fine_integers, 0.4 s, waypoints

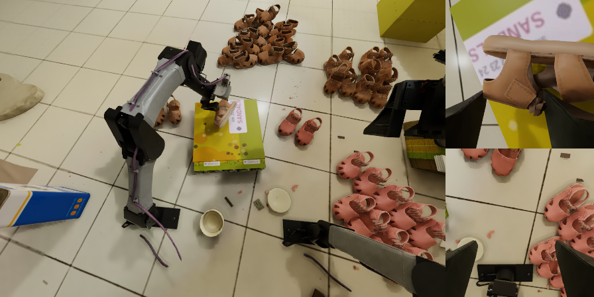R 277 -354 310, 50 -1 -87, 1 -100 2, 87. L 472 70 124, -3 -72 -69, -92 29 -25, 63. Camera 93 8 612, 34 7 -94, 9 -100 -4
27684,-35418,31014,30168,249,8034,8700,47215,7015,12441,13903,-21088,8748,6264

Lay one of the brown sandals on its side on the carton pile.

27686,-35415,31019,30168,250,8039,8700,47115,6722,10239,14504,-21542,7968,5589
